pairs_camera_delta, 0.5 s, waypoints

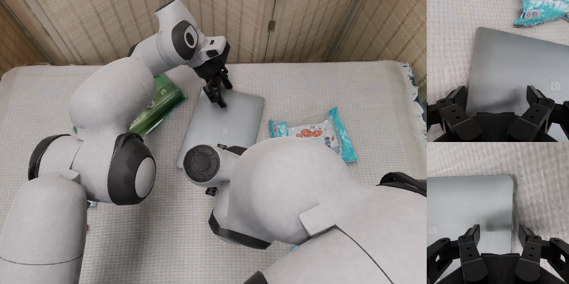R 18 84 867, 12 14 98, -24 96 -11, 54. L 43 -150 976, 51 62 59, -22 76 -61, 85. Camera 863, -3 -41 -91

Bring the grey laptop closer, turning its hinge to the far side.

R: position x=-4 y=+0 z=+10 rotation rx=+0.3 ry=-0.8 rz=+0.1 grip=-1 | L: position x=+2 y=-1 z=+9 rotation rx=+1.4 ry=+0.5 rz=+0.2 grip=+1
